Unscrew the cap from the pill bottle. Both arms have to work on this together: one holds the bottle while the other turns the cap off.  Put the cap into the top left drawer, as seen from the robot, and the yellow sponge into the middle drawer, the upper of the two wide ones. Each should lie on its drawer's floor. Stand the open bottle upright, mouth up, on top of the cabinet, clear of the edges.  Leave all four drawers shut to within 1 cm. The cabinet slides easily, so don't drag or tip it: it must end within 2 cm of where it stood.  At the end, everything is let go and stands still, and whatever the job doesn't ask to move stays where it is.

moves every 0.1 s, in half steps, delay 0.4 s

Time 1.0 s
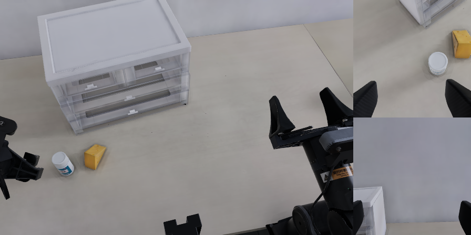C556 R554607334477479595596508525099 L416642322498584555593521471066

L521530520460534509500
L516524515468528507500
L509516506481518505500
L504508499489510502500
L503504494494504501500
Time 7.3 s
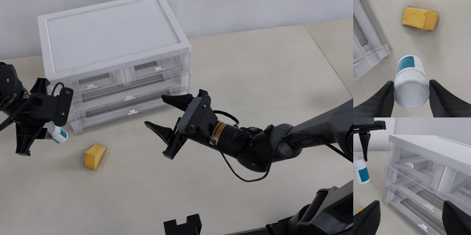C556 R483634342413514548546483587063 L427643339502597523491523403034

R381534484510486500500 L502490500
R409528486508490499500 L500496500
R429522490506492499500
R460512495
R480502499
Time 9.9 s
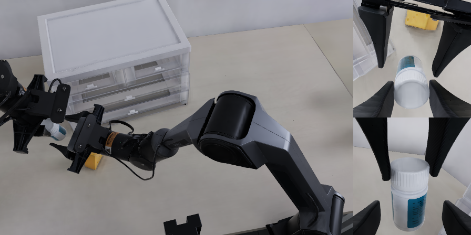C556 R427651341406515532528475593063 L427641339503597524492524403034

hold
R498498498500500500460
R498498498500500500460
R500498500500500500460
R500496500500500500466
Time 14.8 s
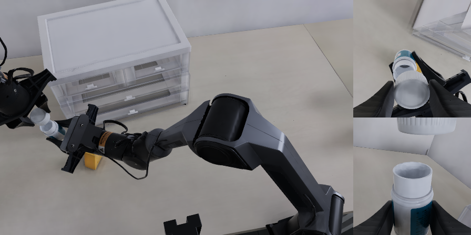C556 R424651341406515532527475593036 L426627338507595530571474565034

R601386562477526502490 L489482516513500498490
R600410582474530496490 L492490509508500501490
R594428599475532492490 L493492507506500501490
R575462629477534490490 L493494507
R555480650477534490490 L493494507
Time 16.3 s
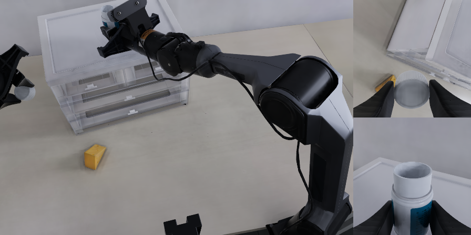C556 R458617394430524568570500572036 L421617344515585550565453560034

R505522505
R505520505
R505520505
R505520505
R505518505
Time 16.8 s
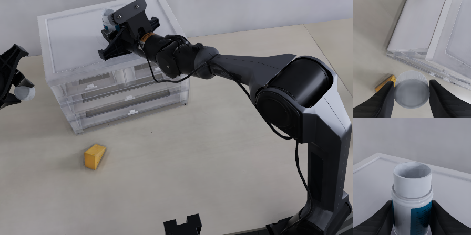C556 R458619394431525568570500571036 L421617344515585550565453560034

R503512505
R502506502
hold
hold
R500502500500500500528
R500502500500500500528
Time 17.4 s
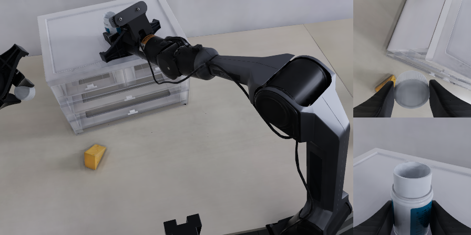C556 R458621395431526568570500571036 L421617344515585550565453560034

R500502500500500500522
R500500500
hold
hold
hold
R502490498
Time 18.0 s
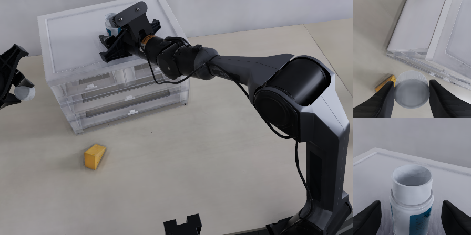C556 R458621395431526568570500571062 L421617344515585550565453560034

R505482495
R527470472
R549456452
R551458438485500493500
R543468436470500487500
R524488419452502473500
R505502397441504465500
R480514391453514466496
R465520395471522469500
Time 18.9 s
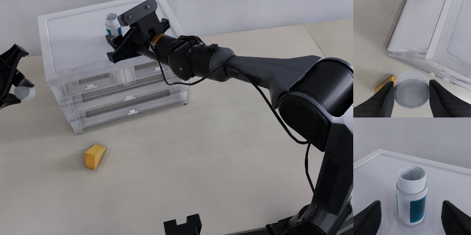C556 R465616388432530567571502571062 L421617344515585550565453560034

R453538409490538476492
R444554423503546480494
R443570443510550490493
R444574462514548498500
R453558478515538505500
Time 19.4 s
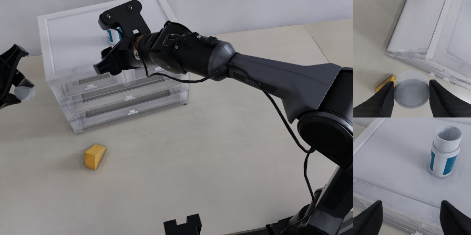C556 R463617369447561559577506563057 L421617344515585550565453560034

R463542490515530507500
R482516497511518506500
R496496501508510503500
R504486503504506501500
R504486501504504499500
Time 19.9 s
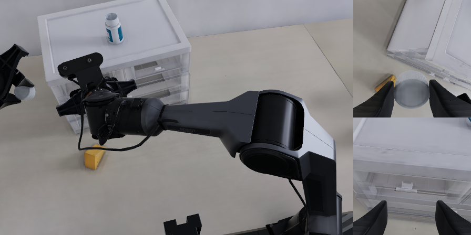C556 R450634357468560574591499541049 L421617344515585550565453560034

R504486501
R504488501
R504490501
R502494498
hold
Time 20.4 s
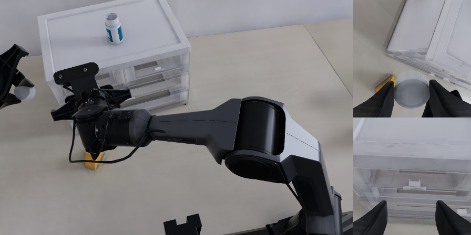C556 R448636357470557577593500536049 L421617344515585550565453560034

hold
hold
hold
hold
R494510511500502502500
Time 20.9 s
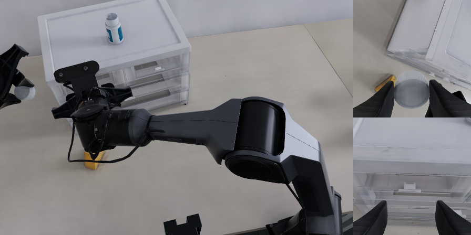C556 R449635357472556578594499535049 L421617344515585550565453560034

R490522521
R487534528
R486540534498504500500
R488532536
R489522531
R492514523
R493510517
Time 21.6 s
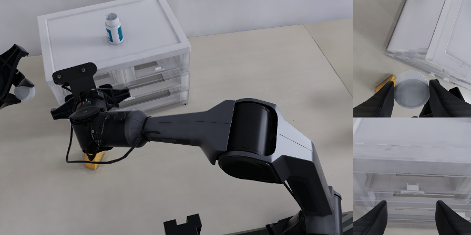C556 R447637359473556579594497534049 L421617344515585550565453560034

R496508511
R499508508
R499510506
R499510506
R499510506
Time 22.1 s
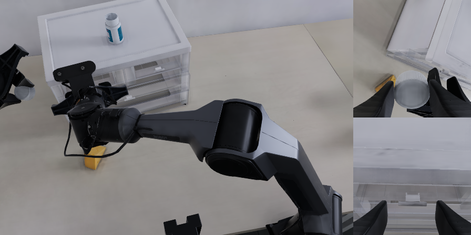C556 R446640364475555579595497532049 L421617344515585550565453560034

R499508504
R500506502498500502472
R500502500500500502472
R500502500500500502485
R500502498500500500492
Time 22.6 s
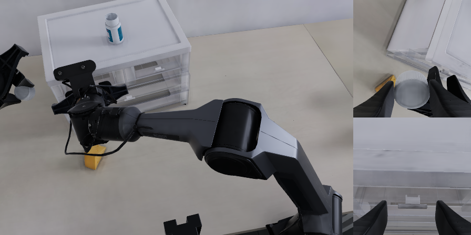C556 R446641365474556579595497533049 L421617344515585550565453560034

R500502498500500500492
R500502498500500500492
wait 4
R508502477
R516502456
R526502429
R530502410
R534502398 L529502507499508508490
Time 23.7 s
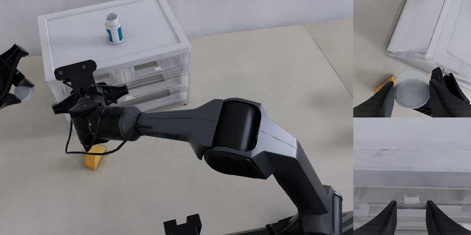C556 R446641365474556579594498533029 L421617344515585550565453560034

R534502394 L560504516498516514490
R531502404 L595510526496524524490
R527502413 L612516535497530530490
R522502433 L610520535499528532490
R517500446 L600520533499524528490
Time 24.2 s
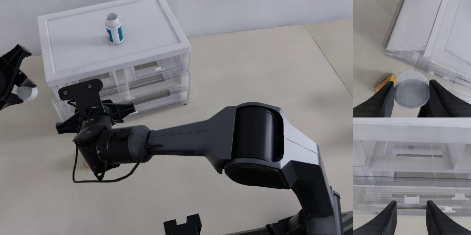C556 R451641350473555579594498533029 L424617345515585550567454558034

R510500467 L574516529502516523490
R505500481 L557512522501512518490
R502500488 L536510514502508514490
R502500490 L522506512500504510490
R502500490 L509518508496502510490
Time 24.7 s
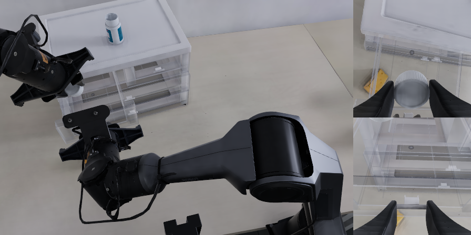C556 R456641337473555579594498533029 L446620350509588546585469543034

R502500490 L501530508490500508490
R501500492 L496548510486500510490
R501500494 L494560509482500509490
L494566511480498509490
L494568509478500510490
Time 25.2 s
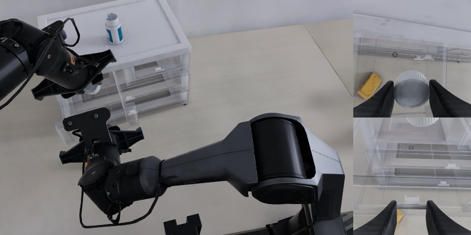C556 R456641335473555579594498533029 L453622352506589546589474538034

L495560507480500509490
L495550507483500507490
L495536505487498504490
L497528504491498505490
L498518502493500503490
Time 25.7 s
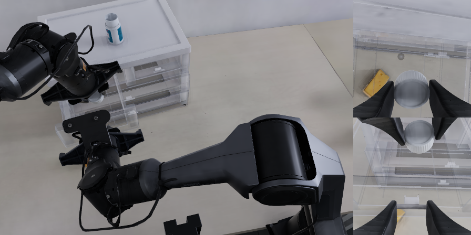C556 R456641335474555579594498533029 L452633354501593536590484540034

L498512500
L498508500495500503519
L498506500495498503519
L498506500496498501515
L498506500
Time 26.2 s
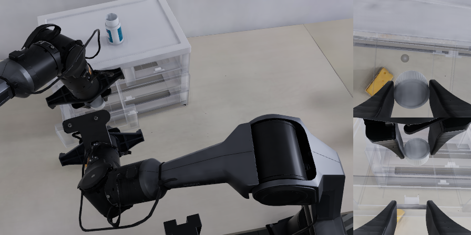C556 R456641335474555579594498533029 L452638355499595531591488540034

L498506500
L498504500
hold
hold
hold
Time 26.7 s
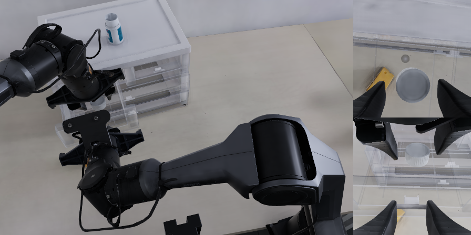C556 R456641335474555579594498533029 L452639355499595530591488541051

hold
hold
hold
hold
hold
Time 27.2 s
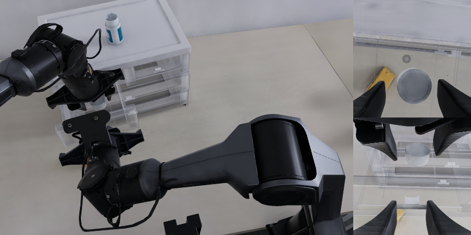C556 R456641334474555579594498533029 L451639355498596529591489541051

hold
L503478496508500499500
L503454494515500496500
L504422490524500492500
L507400485530502491500
L480408462525512494500
L453422441520520501500
L412456424510534510507
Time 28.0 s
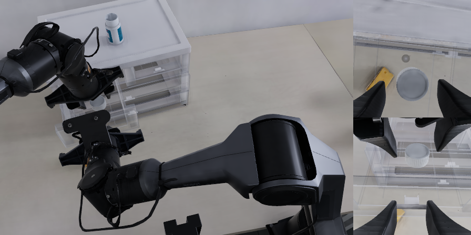C556 R456641334474555579594498533029 L452636354500595532590486542051

L383480413503542517507
L375510403501548520507
L380528398503552521500
L401546412504548521500
L421558430504544521500
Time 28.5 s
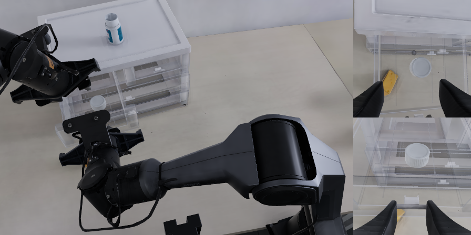C556 R456641334474555579594498533029 L442620345506589544594480529056

R492500521 L445554454505534519500
R487498542 L458544472506526515500
R474498569 L478522488506516511500
R468498590 L490508496507508505500
R464498601 L498498502506502503500
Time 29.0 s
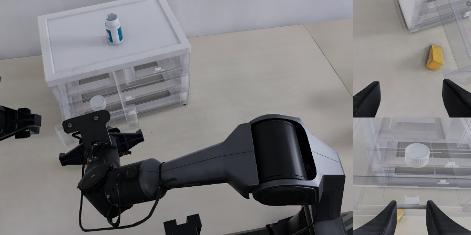C556 R456641334474555579595498533029 L419628326508591540600492499062

R464498601
R467498600
R467498596
R476498571
R484500548
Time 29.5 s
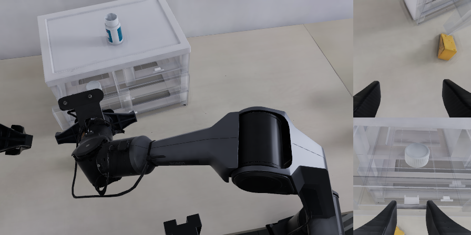C556 R451641348474556579595498532029 L415632324507591540599497489062

R491500531
R494500525
R497500518
R498500514
R500500512502498500518
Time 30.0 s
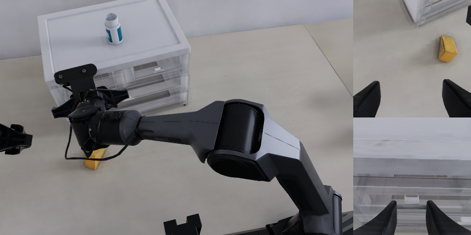C556 R446641362474556579595498532029 L415632324506590542599498490062

R500502510502498500518
R500502510502498500511
R502502511
R504502511
R505502509
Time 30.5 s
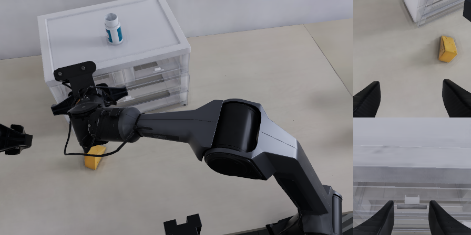C556 R445641364474556578595499532040 L415632324506590542599498490062

R510492488
R516484466
R537484452496498499500 L517522507498504500500
R552482444494494499500 L536542516496508501500
R585508466491488494500 L556568526492510501500
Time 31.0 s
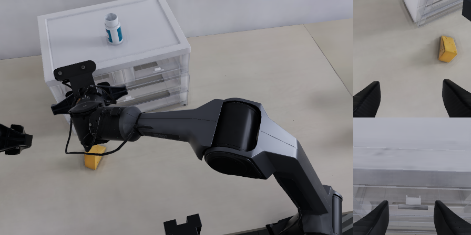C556 R445641364473556578594498533046 L415632324506590542599498490062

R607536490485482491500 L565586534487510502500
R608550508485482491500 L573596535487510504500
R602550518487484494500 L575600533487512504500
R575534511492486497500 L568588530491510505500
R554522505494488499500 L560578527493508505500
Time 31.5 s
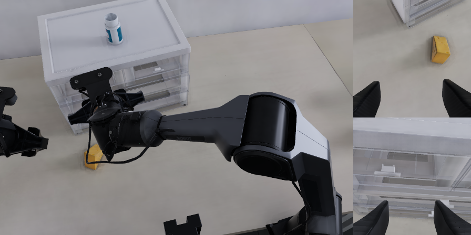C556 R458642358473560575593495537046 L422638327509591541599498483062

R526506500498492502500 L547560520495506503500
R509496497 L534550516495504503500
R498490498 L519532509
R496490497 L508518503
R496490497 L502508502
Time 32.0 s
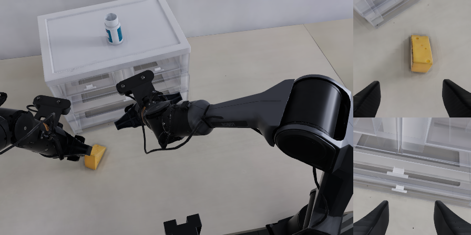C556 R476652361470568567588493547046 L437656333509594533597500475062

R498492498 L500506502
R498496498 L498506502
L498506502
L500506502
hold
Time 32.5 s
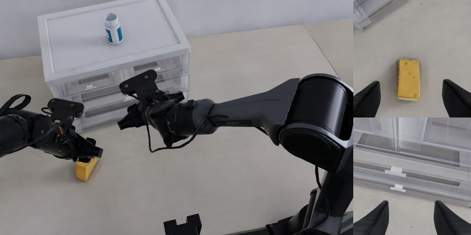C556 R477652361468568566587494548046 L440660334509594532596500473062

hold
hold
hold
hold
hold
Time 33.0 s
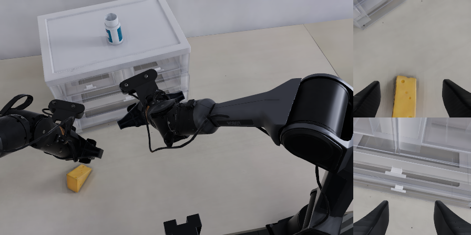C556 R477651361468568566588495548046 L440662334508595531596500474062

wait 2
L493520491489502502500
L489540480479504506500
L483560469468508511500
L479570460461508512500
L479564460464508510500
L480556464466506508500
L485542471472504507500
L488532476479502506500
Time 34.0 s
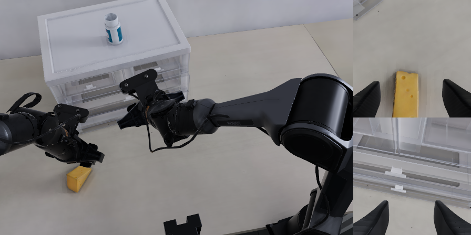C556 R477651361468568566588495548046 L439668332505598521596501471062

L492520478483502503500
L493514483487502502500
L494508487492502501500
L494504489494500501500
L494502489494500501460
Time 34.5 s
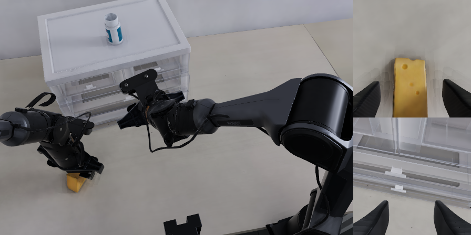C556 R477651361468568566588495548046 L436678327500600503594501467062

L496500489494500501460
L496500489496500501472
L496500489496500501491
L495500491496500501495
L497500491496500499495
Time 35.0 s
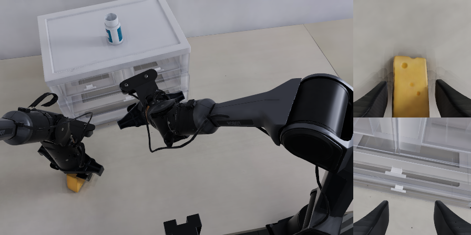C556 R477651361468568566588495548046 L436679327500600501594501466037

L497500493498500500495
L498500498500500500505
hold
hold
hold
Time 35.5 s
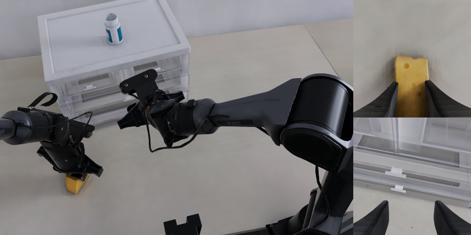C556 R477651361468568566588495548046 L436679326499600499594501466024

L500478498
L500454498
L502424500
L505404507
L514382511516480491500
L523368510527460482500
R482500497496512501500 L529360509537444474500
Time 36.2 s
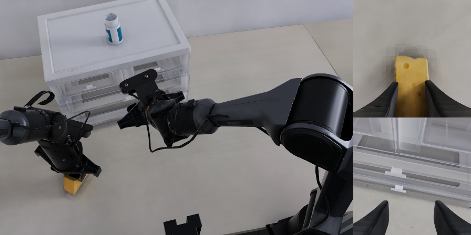C556 R477651361468568566588495548046 L435676324499600498594500466024

R464498496491526505500 L533358510540436468500
R458498497489526502500 L531370509536442468500
R464502496490522500500 L529382509532450467500
R482506497494512497500 L523408508527464472500
R494506501498506498500 L519424507522472477500
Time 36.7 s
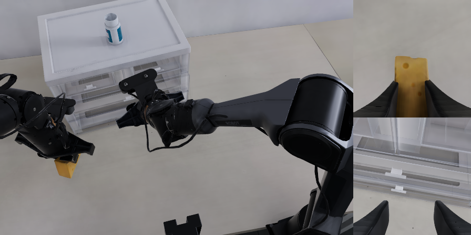C556 R476651361470568567590497544046 L437652326506599513599496486024

R498504502 L515452505515484486500
R497502504 L511470506508492491500
R497502504 L507482505505498495500
R497502504 L507484505505500497500
R498502502 L507484505505500497500
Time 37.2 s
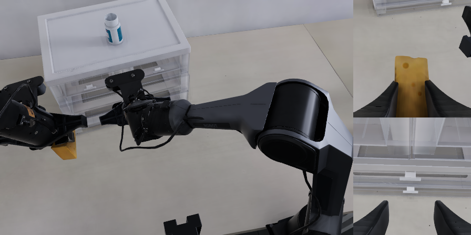C556 R470651359477571566594500533046 L441633326515593534597479514024

L505486505505498497500
L505488505
L504492503
L504496503
hold
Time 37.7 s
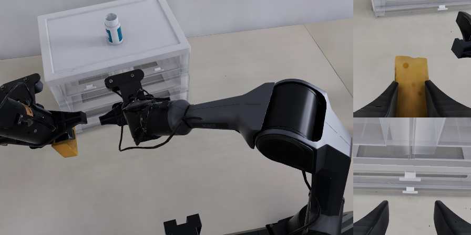C556 R470651360477571566594499533046 L441631327516592536596478515024

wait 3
R493512515
R487524526500502500500
R483536540
R482542548
R484532544
